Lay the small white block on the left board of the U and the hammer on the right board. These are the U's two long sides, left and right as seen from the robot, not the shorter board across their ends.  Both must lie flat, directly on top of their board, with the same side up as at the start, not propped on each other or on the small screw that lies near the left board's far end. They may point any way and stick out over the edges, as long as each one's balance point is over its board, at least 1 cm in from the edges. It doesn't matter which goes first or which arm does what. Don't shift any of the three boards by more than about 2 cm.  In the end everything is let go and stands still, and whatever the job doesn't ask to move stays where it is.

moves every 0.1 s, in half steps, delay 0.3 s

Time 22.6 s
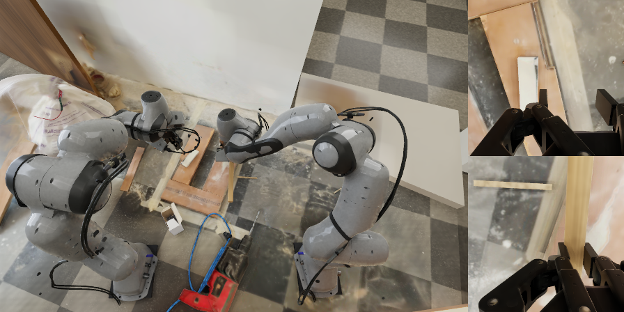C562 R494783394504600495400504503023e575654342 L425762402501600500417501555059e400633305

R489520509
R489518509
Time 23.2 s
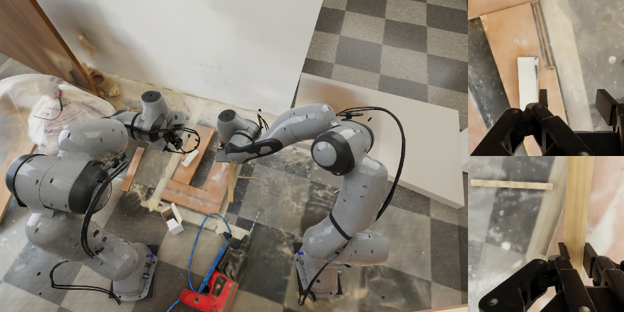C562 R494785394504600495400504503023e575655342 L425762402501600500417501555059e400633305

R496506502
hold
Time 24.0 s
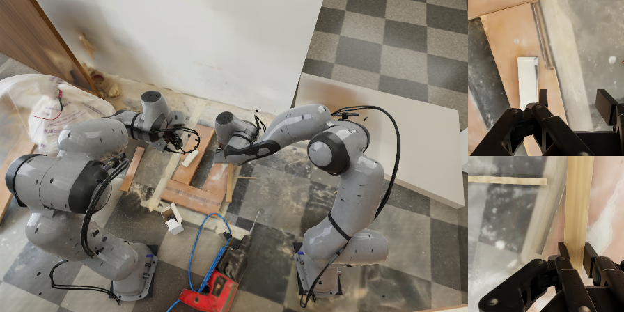C562 R493787395505600497400505504023e573656343 L425762402501600500417501555059e400633305

R502502498500500500527
R502502498500500500526
R502504498500500500517
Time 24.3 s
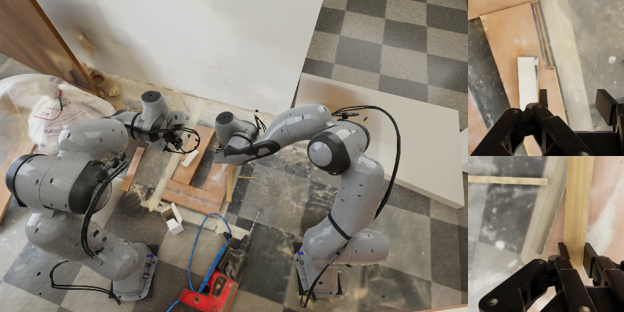C562 R493787395505600497400505504023e573656343 L425762402501600500417501555059e400633305

R504502496498500500508
R504500496
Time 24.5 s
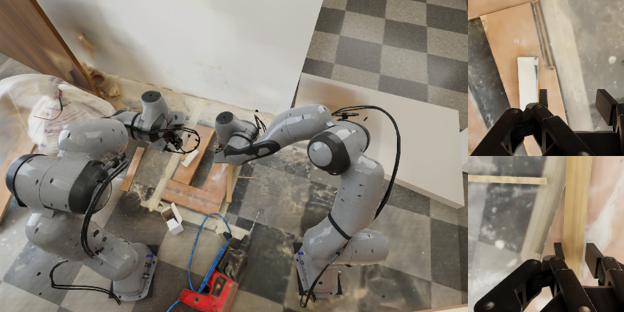C562 R493787395505600497400505504042e573656343 L425762402501600500417501555059e400633305

R503484494
R505468494
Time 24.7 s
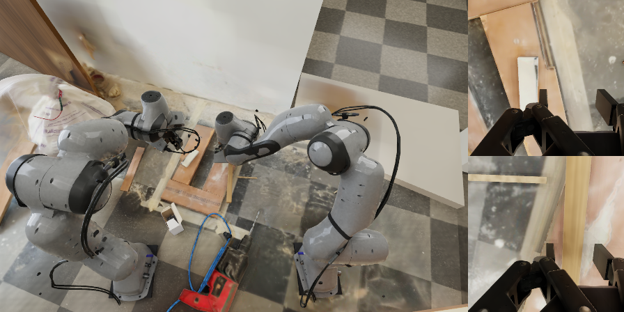C562 R493787395505600497400505504049e573656343 L425762402501600500417501555059e400633305

R509438489
R517412483
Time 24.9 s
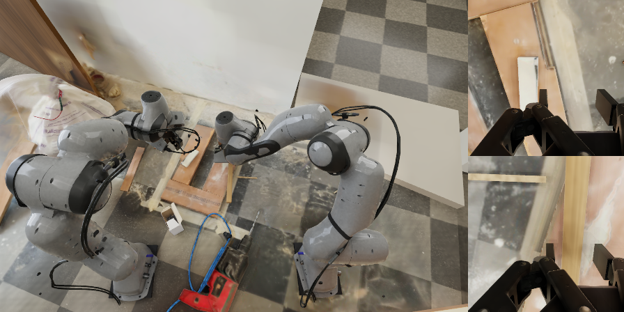C562 R492787396504600498400504504050e573656343 L425762402501600500417501555059e400633305

R536388473
R553376461496496496500
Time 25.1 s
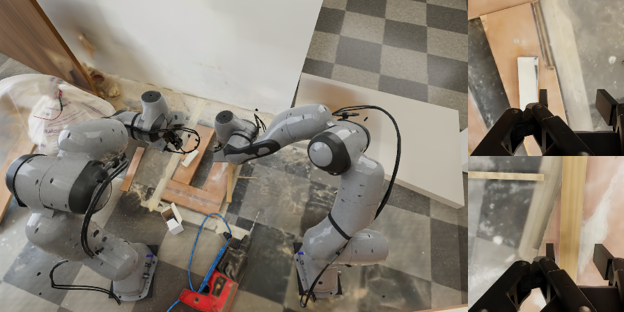C562 R491784397503600498400503505050e573655342 L425762402501600500417501555059e400633305

R570392450496494494500
R585412440497494492500
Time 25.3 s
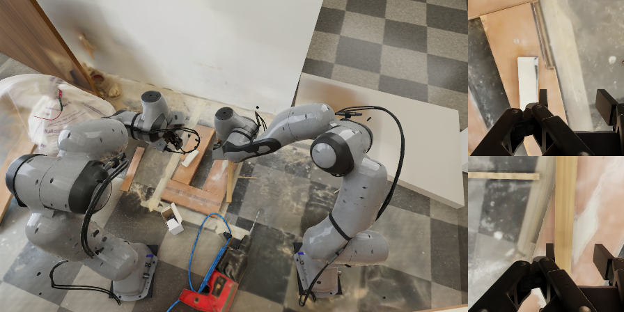C562 R491777397502600498400502506050e575652339 L425762402501600500417501555059e400633305

R576450445497494492500
R560478455497496492500
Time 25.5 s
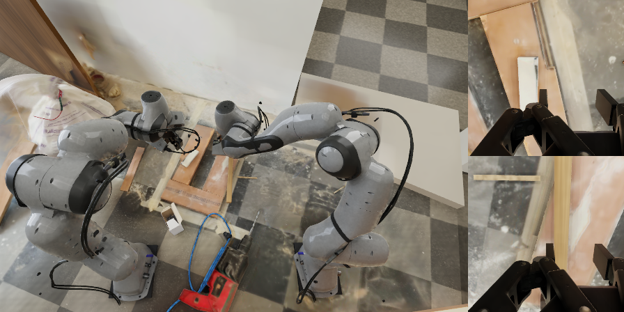C562 R493765396501600498400501506050e577646332 L425762402501600500417501555059e400633305

R543498464495496492500
R530506471494496495500
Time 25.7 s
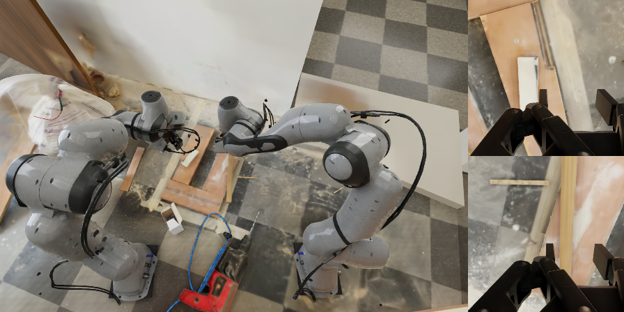C562 R496761394501600499400501506050e578642328 L425762402501600500417501555059e400633305

R522506476494496497500
R520504478494496499500
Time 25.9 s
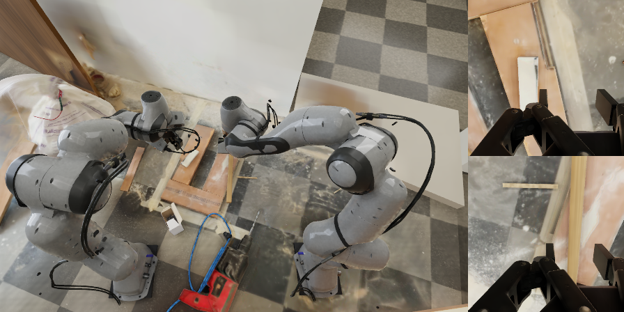C562 R499760392503600500400503506050e578640325 L425762402501600500417501555059e400633305

R519502482496496498500
R513498487
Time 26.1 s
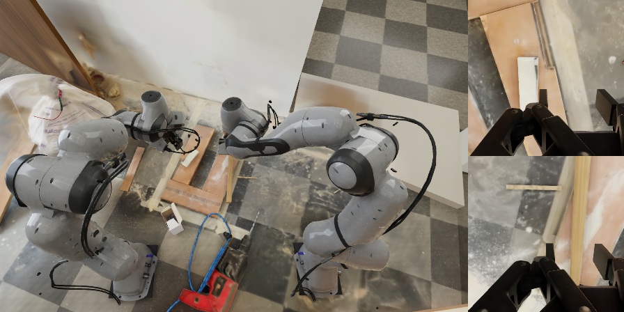C562 R499761392503600499400503505050e578640324 L425762402501600500417501555059e400633305

R507496493
R502496496
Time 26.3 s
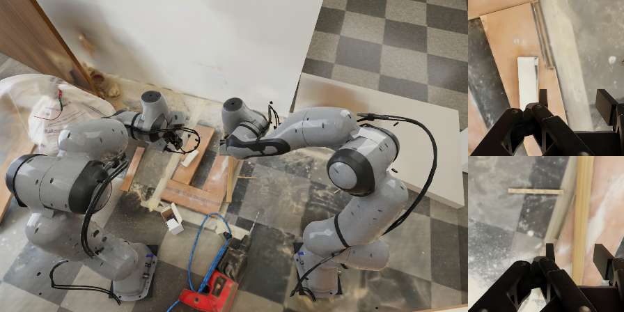C562 R501761390503600497400504504050e579640324 L425762402501600500417501555059e400633305

hold
hold
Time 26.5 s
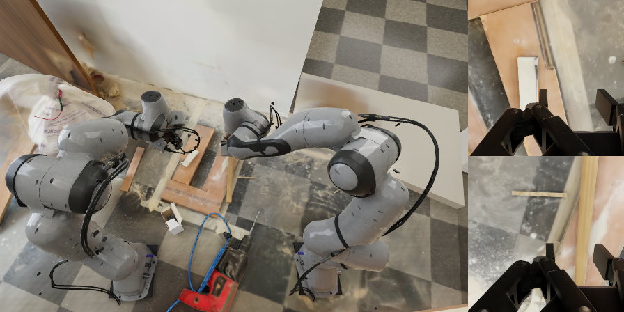C562 R502761389504600497400504503050e579639323 L425762402501600500417501555059e400633305

hold
hold
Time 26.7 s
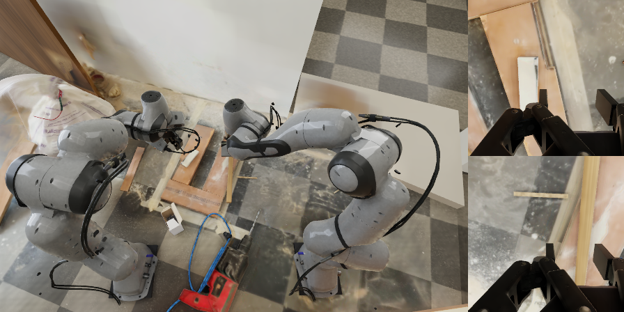C562 R502761389504600497400504503050e579639322 L425762402501600500417501555059e400633305

hold
hold
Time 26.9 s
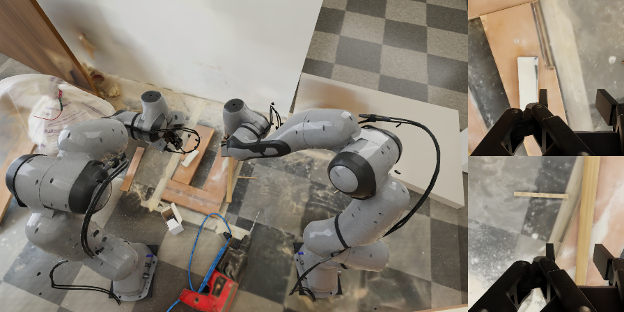C562 R502761389504600497400505503050e578639322 L425762402501600500417501555059e400633305

hold
hold
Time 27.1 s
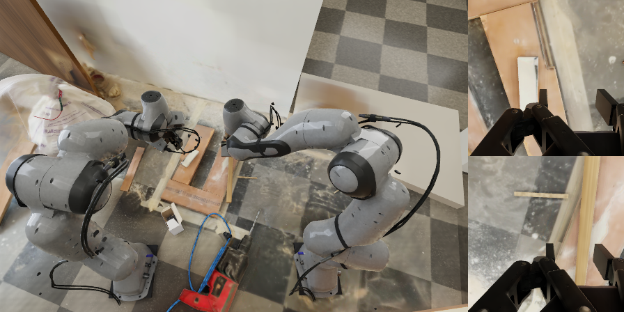C562 R502761389504600497400505503050e578639322 L425762402501600500417501555059e400633305

hold
hold
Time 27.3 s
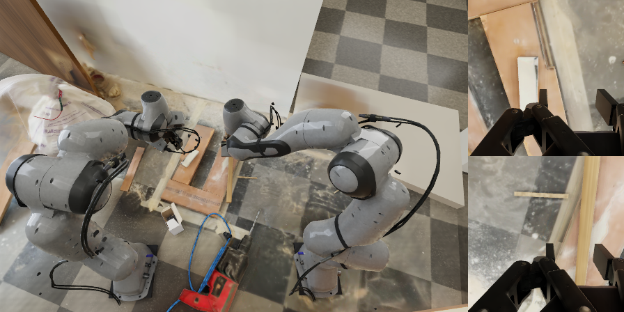C562 R502761389504600497400505503050e578639322 L425762402501600500417501555059e400633305

hold
hold
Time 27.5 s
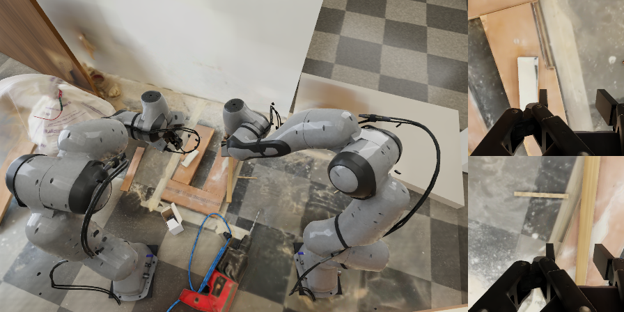C562 R502761389504600497400505503050e578639322 L425762402501600500417501555059e400633305

hold
hold
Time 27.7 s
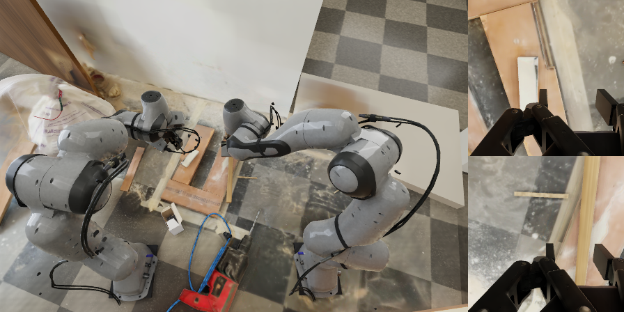C562 R502761389504600497400505503050e578639322 L425762402501600500417501555059e400633305

hold
hold
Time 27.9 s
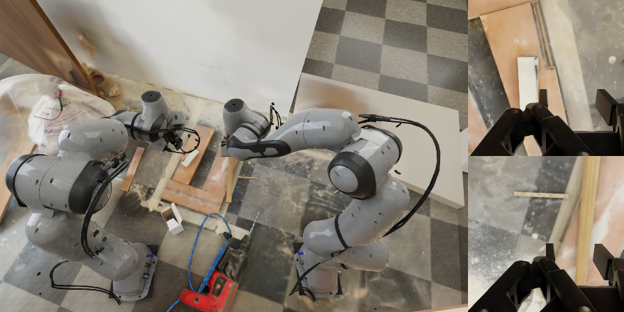C562 R502761389504600497400505503050e578639322 L425762402501600500417501555059e400633305

done
